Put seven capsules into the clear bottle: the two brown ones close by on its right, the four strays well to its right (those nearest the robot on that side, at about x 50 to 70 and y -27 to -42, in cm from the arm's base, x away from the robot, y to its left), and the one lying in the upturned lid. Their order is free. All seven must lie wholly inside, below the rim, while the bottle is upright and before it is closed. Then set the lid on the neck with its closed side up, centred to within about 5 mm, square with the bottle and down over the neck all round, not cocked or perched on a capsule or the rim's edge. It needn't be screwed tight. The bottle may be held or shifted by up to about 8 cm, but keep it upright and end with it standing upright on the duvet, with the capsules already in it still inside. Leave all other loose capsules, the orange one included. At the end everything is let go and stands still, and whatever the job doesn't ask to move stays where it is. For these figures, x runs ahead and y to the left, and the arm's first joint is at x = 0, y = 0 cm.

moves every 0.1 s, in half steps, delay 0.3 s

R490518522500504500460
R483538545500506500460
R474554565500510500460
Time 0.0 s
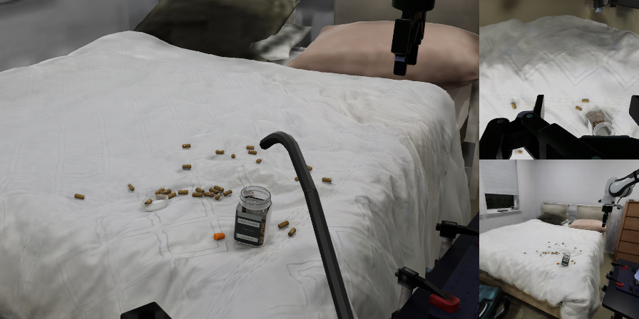C522 R581576545498600500458500409088e649473452

R477546558498508499461
R472548564499510497471
R467548573499510497480
R462552582500510500490
R471540568500508500500
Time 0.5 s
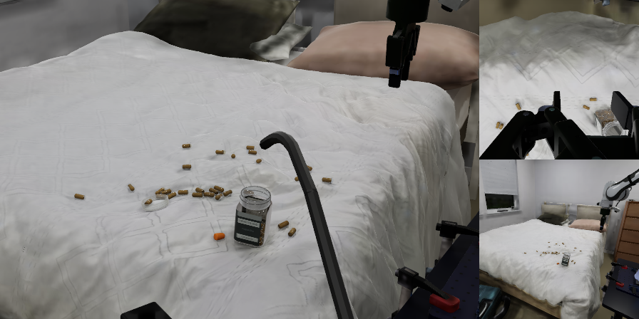C522 R579583550498600501455500411052e643471458

R472544571499508497500
R468548576500508500500
R466552583500508500500
R472542571
R473546573501504498500
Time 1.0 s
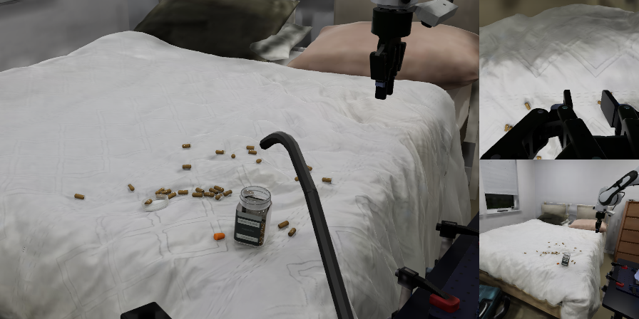C522 R575592560499600500449500414036e630470469

R470548578501506498500
R465554585500506500500
R472542571
R473548575501504498500
R473550580503506499500
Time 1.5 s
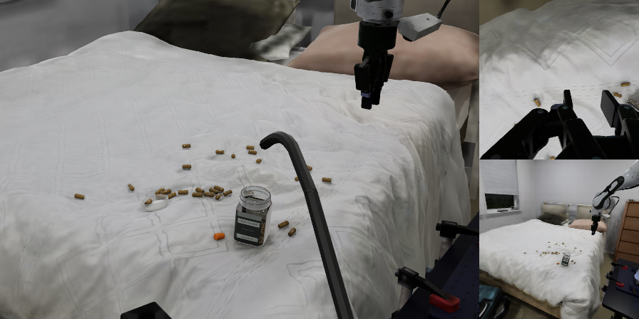C522 R570600570499600500444499417036e618473479

R469554587502506501500
R476544572
R475548576500504500500
R471550579500506500500
R464556587502508501500
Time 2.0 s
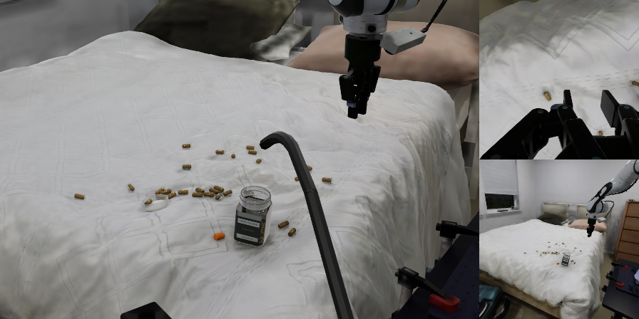C522 R566609581499600500439499420036e605479489

R470544570
R470550572500504500500
R466552577499506502500
R463556585501508503500
R470544570499506502500
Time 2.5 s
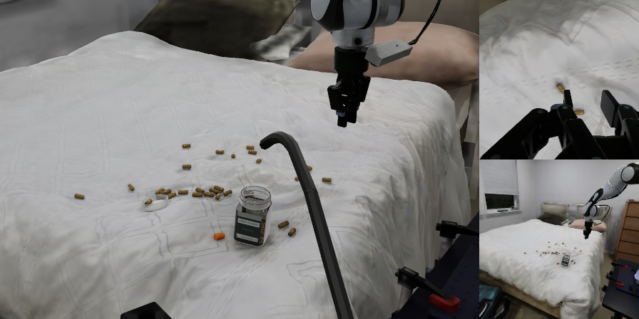C522 R563618592500600500436500424036e596487498

R470550570499506502500
R465552573497508501500
R461556580497510501500
R468544565497510501500
R467546567497510501500
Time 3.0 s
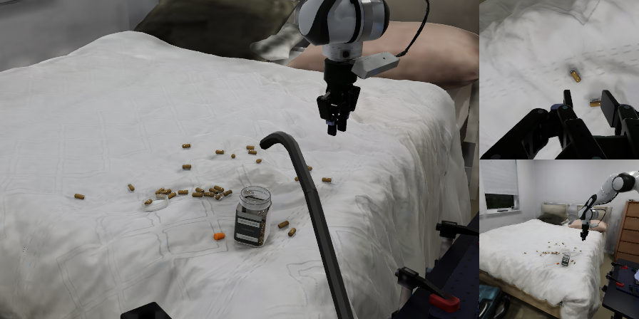C522 R559627602500600501433501426036e590497507

R464548570497512501500
R463548572497512503500
R466540563497510503500
R470536558497510503500
R472530552497510503500
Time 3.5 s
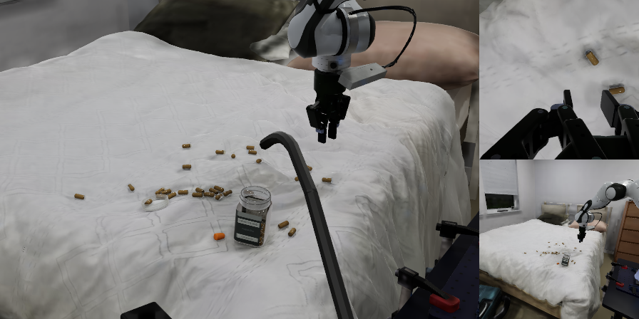C522 R554636613501600502429502429036e585508515

R474524546497508503500
R476520540497508503500
R478516535497508503500
R479514531497506503500
R480512527497506503500
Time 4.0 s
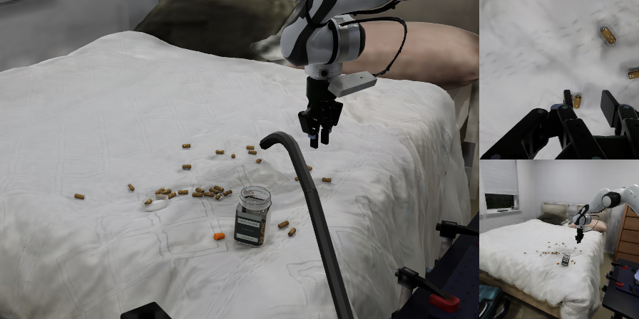C522 R551642621501600502427502432036e584519521

R481510525497506503500
R482510523497506503500
R484508522497506503500
R486504516497506503500
R487502513497504503500
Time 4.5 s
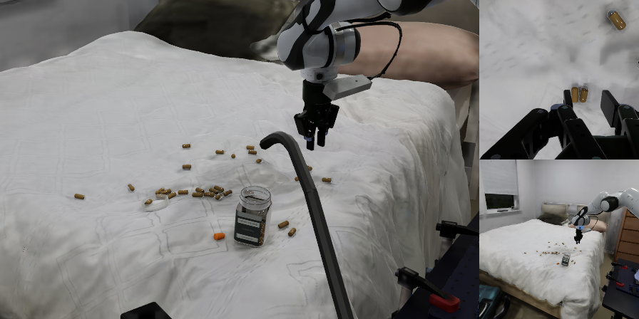C522 R550645625501600502426502433036e584525523

R489498509497504503500
R489496507497504503500
R490496505497504503500
R492496504495504503500
R492496504
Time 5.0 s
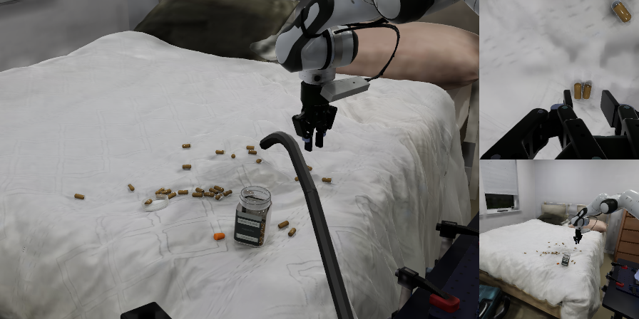C522 R549647627501600502425502434036e584528525

R496498505
R497500503
hold
hold
hold
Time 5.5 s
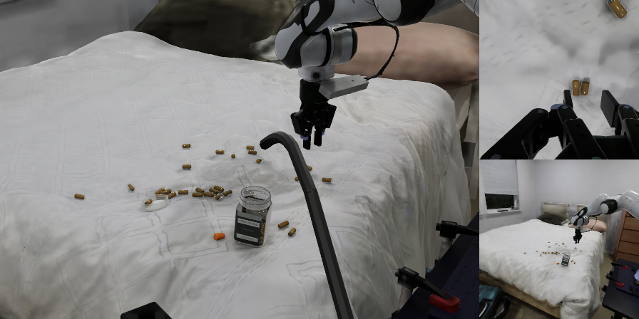C522 R548646628500600500424500435036e584530525

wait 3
R496516501
R491532503
R485548508502502501500
R482558511
R487556515
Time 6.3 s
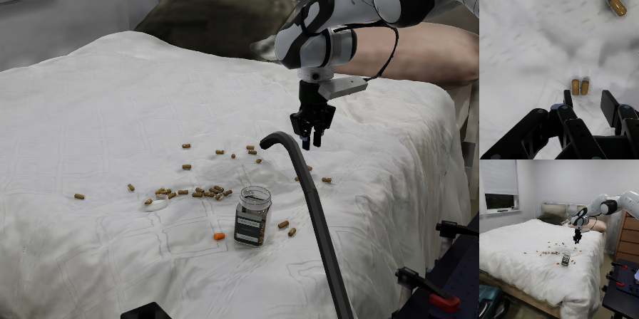C522 R547647628500600499424500435036e584531526

R490550516
R494540517
R496534518
R497530516
R495530515
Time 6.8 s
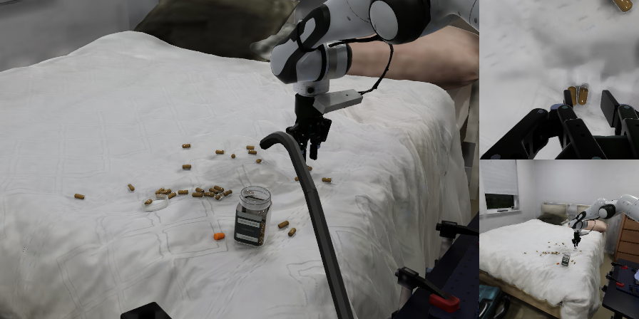C522 R546656627501600498423499436036e584538527

R495532515
R495532515
R495534515
R495534515
R496528513
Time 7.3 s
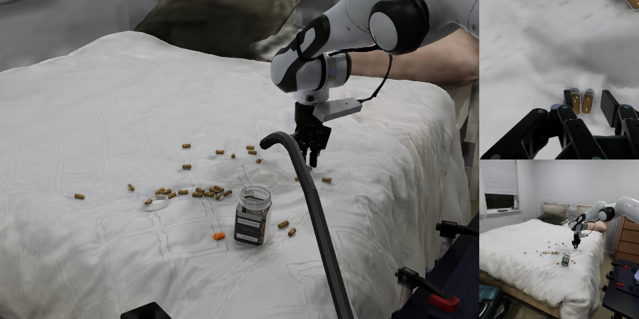C522 R546661627501600498423499436036e584542528

R496524511
R499520510
R499516510
R499516508504500499464
R499518508504500499464
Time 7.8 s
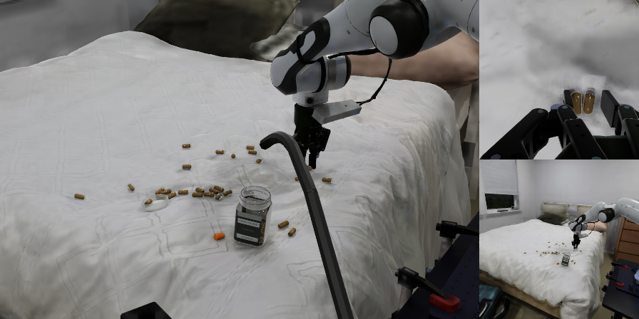C522 R545662628500600498423499436036e584544529

R499516508504500499466
R503516509504500499476
R506516508504500499480
R506514508504500499480
R503474499506496500480
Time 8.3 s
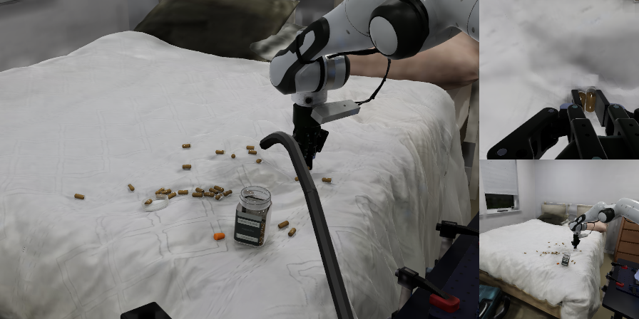C522 R544662628500600498423499436020e584544528

R498434487506492500490
R491406459506488502490
R484386427504484501490
R482394401502482501490
R484412385502482501490
R492432379503482499490
R497446377503484499490
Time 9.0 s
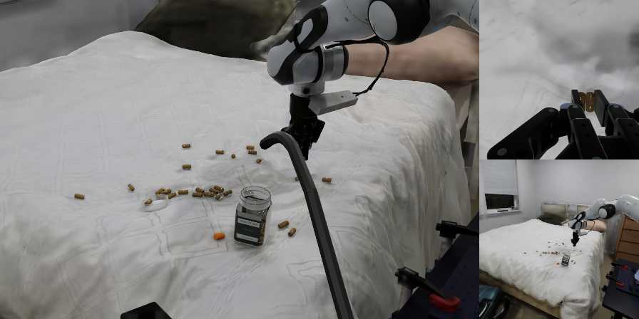C522 R540653627498600501425499434020e583536526

R499450377503484499490
R500450382503484499490
R497448383502482501490
R495444382502482501490
R496444385502482501490
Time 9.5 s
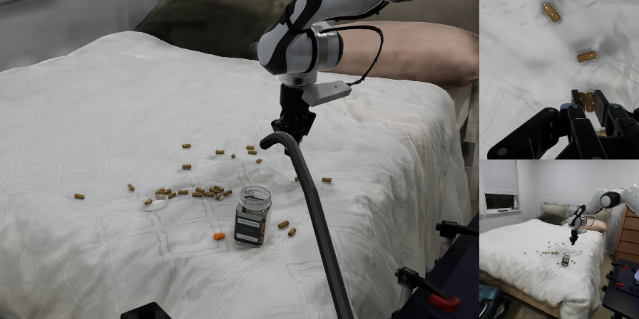C522 R533644611497600502429499430020e579518516

R496444385504482501490
R495446384504484501490
R496448387504484501490
R496448387504484501490
R496448387504486501490
